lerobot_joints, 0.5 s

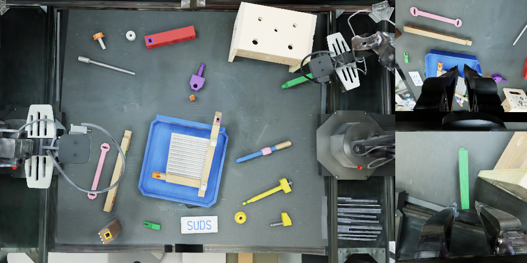R joints -78 -10 51 20 51 -110, 213 -369 53, -7 25 -97, 94 33 2, 32. L joints -3 -37 31 2 81 -4, -5 252 249, 1 -25 -97, 100 0 1, 6. Camera -4 -1 859, 5 -2 -100, 1 -100 2
{"right_j1.pos": -77.7, "right_j2.pos": -10.1, "right_j3.pos": 51.0, "right_j4.pos": 20.2, "right_j5.pos": 51.1, "right_j6.pos": -109.9, "right_grip.pos": 52, "left_j1.pos": -3.3, "left_j2.pos": -36.9, "left_j3.pos": 30.9, "left_j4.pos": 1.7, "left_j5.pos": 80.7, "left_j6.pos": -4.2, "left_grip.pos": 11}

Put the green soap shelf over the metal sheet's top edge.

{"right_j1.pos": -76.4, "right_j2.pos": -6.8, "right_j3.pos": 52.7, "right_j4.pos": 21.6, "right_j5.pos": 46.7, "right_j6.pos": -111.4, "right_grip.pos": 50, "left_j1.pos": -3.3, "left_j2.pos": -36.9, "left_j3.pos": 30.9, "left_j4.pos": 1.7, "left_j5.pos": 80.7, "left_j6.pos": -4.2, "left_grip.pos": 9}
